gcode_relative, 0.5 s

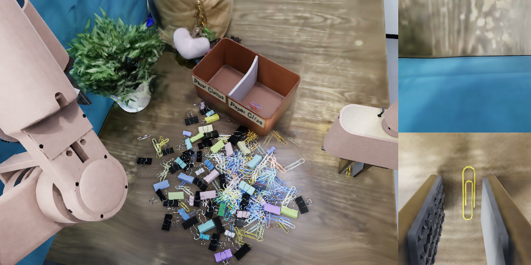R 497 -81 18, -1 -1 -100, -8 -100 1, 19. L 423 412 211, 0 -1 -100, -100 1 0, 82. Camera 267 121 592, 40 18 -90, 21 -97 -11

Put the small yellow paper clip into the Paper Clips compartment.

T1 G91 G1 X-0.9 Y-2.1 Z-1.9
